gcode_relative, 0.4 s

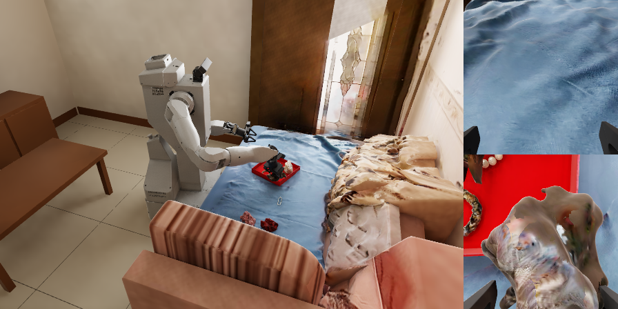R 607 -217 95, 18 27 -95, 82 -57 -1, 70. L 445 244 73, 94 0 -34, -1 -100 -2, 89. Base. Camera 553 -1786 1302, -12 82 -56, 99 14 0

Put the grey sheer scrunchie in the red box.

T1 G91 G1 X16.3 Y49.0 Z-10.6 A-0.7 B-0.7 C1.4 S65.3
